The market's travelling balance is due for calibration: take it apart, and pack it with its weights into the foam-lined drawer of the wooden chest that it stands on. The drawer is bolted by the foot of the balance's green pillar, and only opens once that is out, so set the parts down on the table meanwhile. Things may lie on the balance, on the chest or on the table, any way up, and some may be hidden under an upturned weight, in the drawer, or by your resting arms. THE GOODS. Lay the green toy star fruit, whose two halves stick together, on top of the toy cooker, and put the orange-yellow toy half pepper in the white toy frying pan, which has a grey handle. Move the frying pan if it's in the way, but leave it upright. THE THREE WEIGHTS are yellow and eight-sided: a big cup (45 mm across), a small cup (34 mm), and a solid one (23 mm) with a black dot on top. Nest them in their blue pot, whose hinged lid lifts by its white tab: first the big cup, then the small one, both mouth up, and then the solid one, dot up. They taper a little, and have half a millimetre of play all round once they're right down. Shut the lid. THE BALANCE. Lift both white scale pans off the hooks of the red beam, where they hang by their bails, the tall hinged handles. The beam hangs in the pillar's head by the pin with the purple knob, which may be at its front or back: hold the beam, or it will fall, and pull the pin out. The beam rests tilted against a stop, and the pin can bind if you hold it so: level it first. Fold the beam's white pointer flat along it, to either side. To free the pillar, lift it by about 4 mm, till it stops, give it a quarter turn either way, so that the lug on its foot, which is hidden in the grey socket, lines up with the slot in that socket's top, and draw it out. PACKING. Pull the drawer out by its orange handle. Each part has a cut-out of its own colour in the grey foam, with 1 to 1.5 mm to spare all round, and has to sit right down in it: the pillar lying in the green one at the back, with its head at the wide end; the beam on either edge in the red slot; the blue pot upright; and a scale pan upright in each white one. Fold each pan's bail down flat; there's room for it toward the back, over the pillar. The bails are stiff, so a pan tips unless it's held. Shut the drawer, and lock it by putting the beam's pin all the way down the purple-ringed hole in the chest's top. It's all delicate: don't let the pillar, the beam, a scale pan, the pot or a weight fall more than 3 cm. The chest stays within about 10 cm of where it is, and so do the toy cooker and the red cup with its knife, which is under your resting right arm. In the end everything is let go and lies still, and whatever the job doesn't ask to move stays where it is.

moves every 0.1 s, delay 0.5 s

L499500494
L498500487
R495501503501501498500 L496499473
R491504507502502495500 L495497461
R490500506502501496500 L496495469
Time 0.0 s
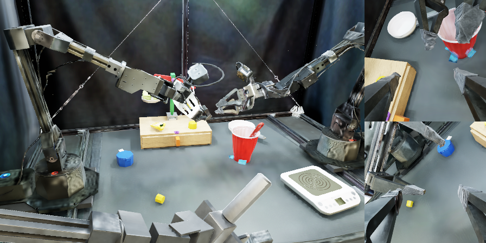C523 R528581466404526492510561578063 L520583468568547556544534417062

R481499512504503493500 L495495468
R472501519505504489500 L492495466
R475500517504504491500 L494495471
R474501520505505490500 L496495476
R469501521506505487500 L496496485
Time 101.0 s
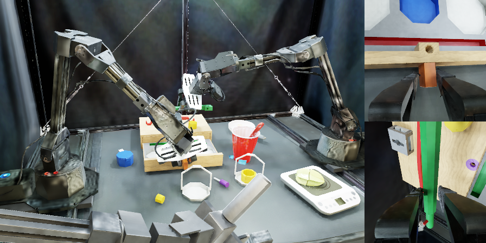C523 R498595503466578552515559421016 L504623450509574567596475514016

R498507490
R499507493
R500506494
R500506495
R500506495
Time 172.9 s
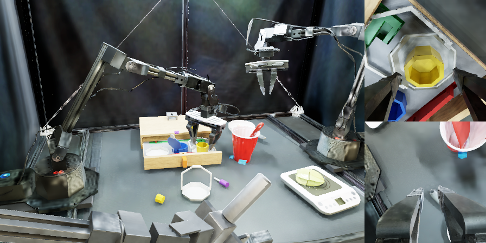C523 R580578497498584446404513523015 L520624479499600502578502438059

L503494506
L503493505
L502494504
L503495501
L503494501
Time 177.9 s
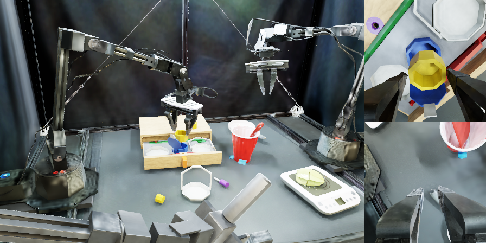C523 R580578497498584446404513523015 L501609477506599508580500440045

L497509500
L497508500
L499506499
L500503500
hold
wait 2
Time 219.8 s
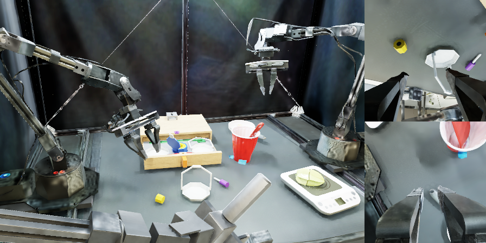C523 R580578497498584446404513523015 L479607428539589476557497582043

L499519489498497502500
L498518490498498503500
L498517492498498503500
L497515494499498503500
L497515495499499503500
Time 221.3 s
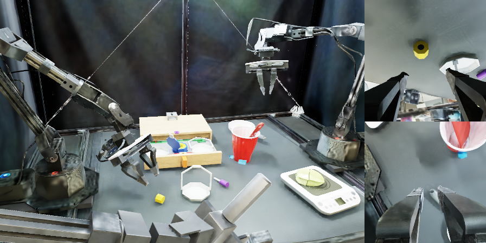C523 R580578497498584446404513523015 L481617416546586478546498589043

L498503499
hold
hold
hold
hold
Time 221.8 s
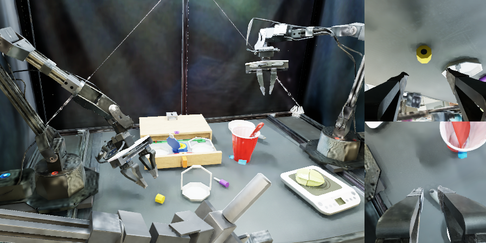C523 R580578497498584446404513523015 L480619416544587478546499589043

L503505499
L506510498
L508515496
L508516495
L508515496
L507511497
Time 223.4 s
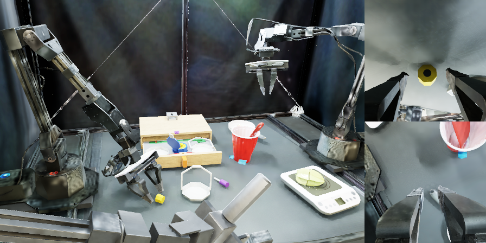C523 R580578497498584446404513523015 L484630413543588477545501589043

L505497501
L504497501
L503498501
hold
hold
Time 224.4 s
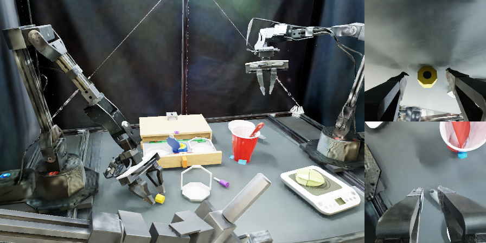C523 R580578497498584446404513523015 L485630413543587477545500589043

L499500499500500500480
L499500500500500500489
L499500500500500500489
L499500499500500500489
hold
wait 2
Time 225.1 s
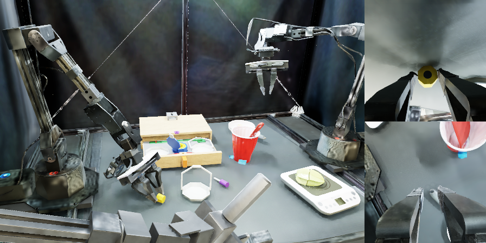C523 R580578497498584446404513523015 L485630413544587478545500589023

hold
L499496500
L499491499
L500482499
L501474500501502501490
L506470507503504504490
L509470514505506508490
L513474525508507513490
L515477534509506516490
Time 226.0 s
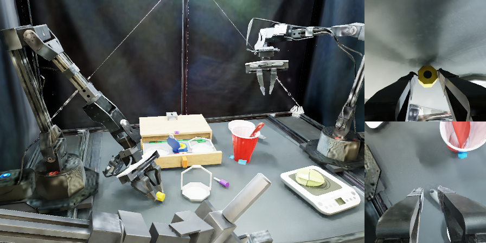C523 R580578497498584446404513523015 L485627413544587478543501590023

L516481539511505519490
L516482541512505520490
L513487528509503513490
L513488528509503513490
L515486533511502515490
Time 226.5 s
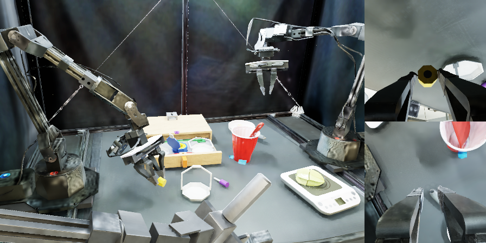C523 R580578497498584446404513523015 L487616419529594481549503587023

L512488526508502511490
L512487528509502512490
L514486533511502515490
L515484540514502518490
L515483542515501518490
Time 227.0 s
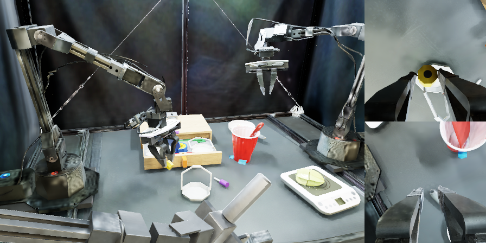C523 R580578497498584446404513523015 L492611432503600494552504585023

L515484541515501518490
L515484541515501518490
L513485539515501519490
L512486539515502519490
L510489537515502519490
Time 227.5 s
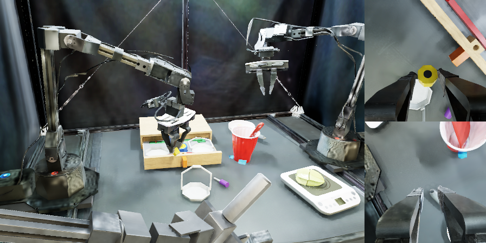C523 R580578497498584446404513523015 L496606445479597510554503584023

L509491535515501518490
L507496532515501519490
L505498529515501519490
L503504525514501517490
L501507520512500515490
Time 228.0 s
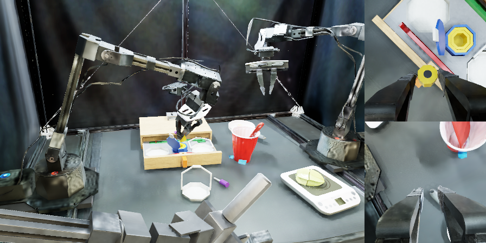C523 R580578497498584446404513523015 L501602460452583529555503583023

L501503513508500509490
L502503508505500504490
L502503505504500501490
L503504504503500500490
L503503504
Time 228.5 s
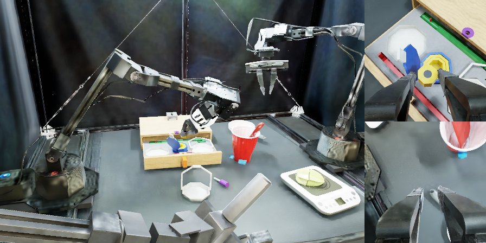C523 R580578497498584446404513523015 L502606471432559543555503584023

L502502504503501500490
L502498504
L502499502
L501500502
L501501502
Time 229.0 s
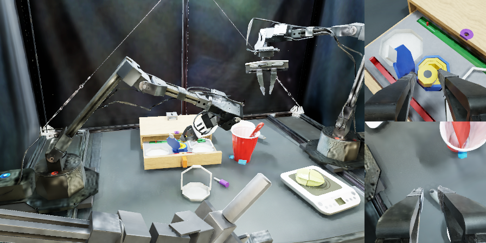C523 R580578497498584446404513523015 L502611473429554545555503584023

hold
L500497501
L501495501
L500495501
L500495500
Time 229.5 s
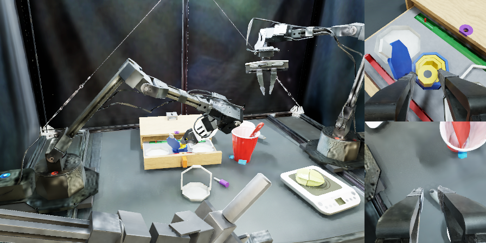C523 R580578497498584446404513523015 L503614473429554546555502583023

L500496501
L501496500
L500496500
L501497500
L500497501
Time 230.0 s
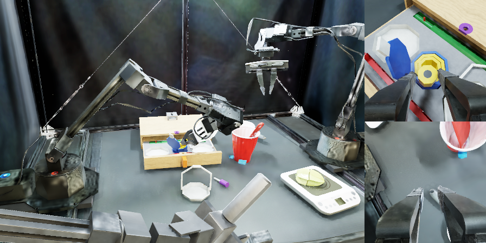C523 R580578497498584446404513523015 L503614474429553546555501583023

L500498500
L501498500
hold
hold
hold
L501498500
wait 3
L497501504
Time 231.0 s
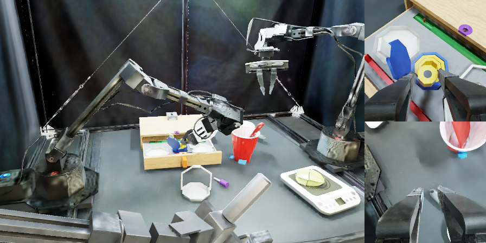C523 R580578497498584446404513523015 L503613474429553546555501583023

L495502506
L492503508
L491504509
L491504510
L491504509
L492503508
L493506506
L495508505
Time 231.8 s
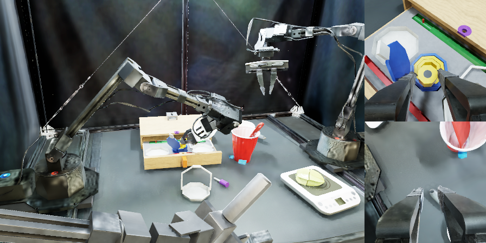C523 R580578497498584446404513523015 L502614475430554547556501583023

L495507504
L496506504
L495505503
L496503503
L496504503
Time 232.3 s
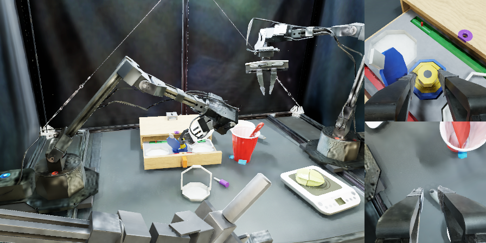C523 R580578497498584446404513523015 L500615477430554547556500583023

L496504503
L497503503
L498502502
L499502500
L499502500
L499503500
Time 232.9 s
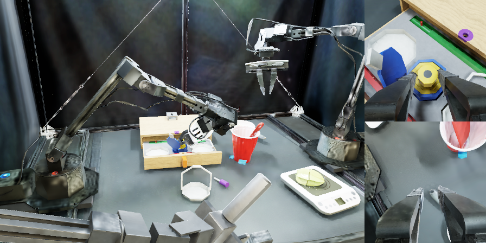C523 R580578497498584446404513523015 L499616477430554547556500583023

L500502499
L500502499
hold
L500502500
L500502499
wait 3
L500502500
L501503500
L501503500
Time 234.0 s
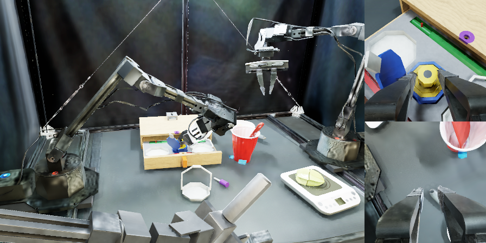C523 R580578497498584446404513523015 L499616478429553547556501583023

L500503500
L500503500499500500490
L500503499
L499504499499500501490
L499504499
L499504500
L500503500
L500504500
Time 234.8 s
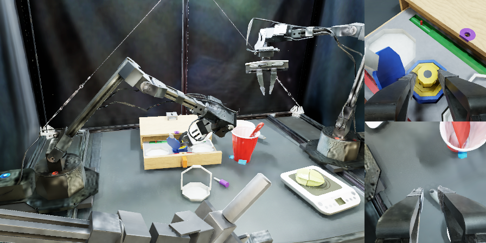C523 R580578497498584446404513523015 L499618478429553547556501583023

L500504500
hold
L500502500
hold
hold
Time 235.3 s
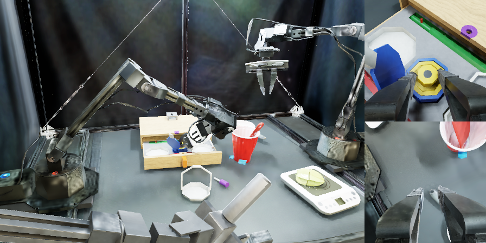C523 R580578497498584446404513523015 L499620478429553547556502583023

hold
L501501500499501500514
L500501500499501501510
L499502499499500501507
hold
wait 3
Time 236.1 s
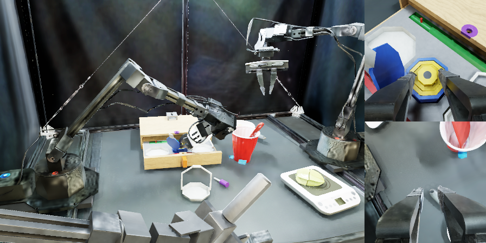C523 R580578497498584446404513523015 L499620478429552547556502583027

hold
L501497499
L503493497
L504478496497501500500
L506464494495502498500
L501450489492504496500
L496438484490505493500
L487447477489505493500
L480461471490505494500
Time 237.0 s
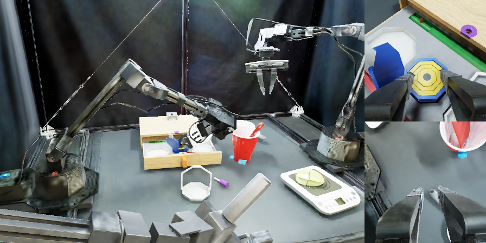C523 R580578497498584446404513523015 L499619477428552546556504583031

L477471468490506495500
L476482466490506495500
L475491465490506496500
L482496474493504497500
L490507484496503497500
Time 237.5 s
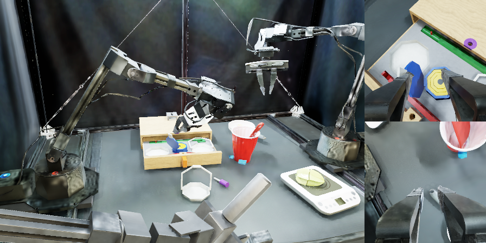C523 R580578497498584446404513523015 L495602471433562542561513578031

L493516491498502498500
L498522497
L501523501
L507517508
L509511514
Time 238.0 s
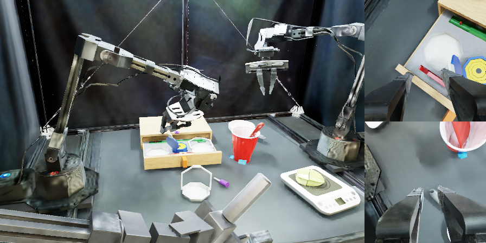C523 R580578497498584446404513523015 L487600459439569538567520572031

L514502522
L518495528
L519497530
L519500530
L517507526
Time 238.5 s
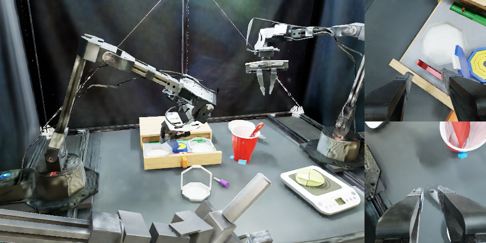C523 R580578497498584446404513523015 L487609460440570538568520571031

L515511521
L511509516
L509509511
L507508508
L506508507
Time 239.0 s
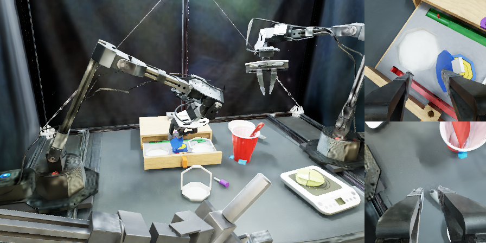C523 R580578497498584446404513523015 L495610472440570538568520571031

L505506506
L504505505
L504501505
L503501504
L503505504
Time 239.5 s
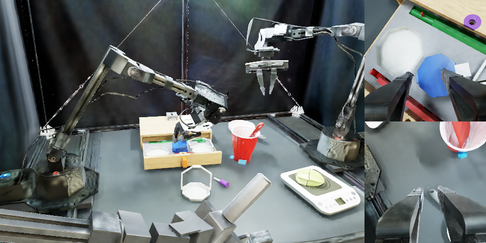C523 R580578497498584446404513523015 L497616476439570538568520571031

L503507503
L502506503
L502505502
L502505501
L501506502
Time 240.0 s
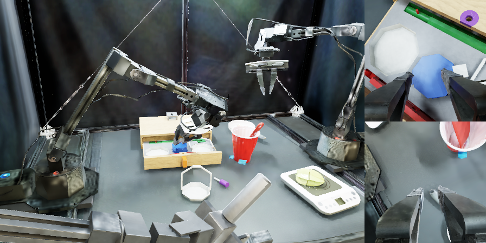C523 R580578497498584446404513523015 L498618477440570538568520571031

L502506501
L502505501
L503505501
L502505501
L502505501
L502501500
L501497501
L503489499498501498500
L504481497498503497500
L505479489497508495500
L507476481497512492500
L509482471497517490500
L510487464497520490500
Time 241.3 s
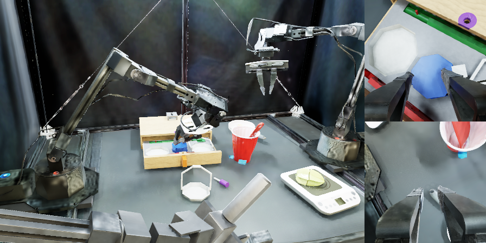C523 R580578497498584446404513523015 L498618477439569539568520571031

L510491461496521489500
L509493459496521489500
L508495461495521489500
L507496462495521489500
L507498469496520489500
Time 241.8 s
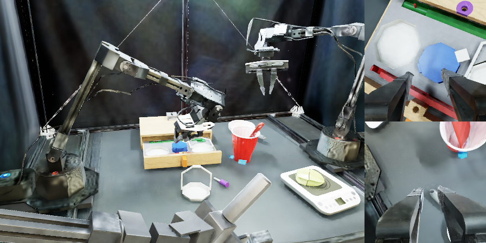C523 R580578497498584446404513523015 L500614469453576545581517557031

L505501475496518491500
L503507488498513493500
L502511497499509495500
L501507501500505497500
L500506504500503498500
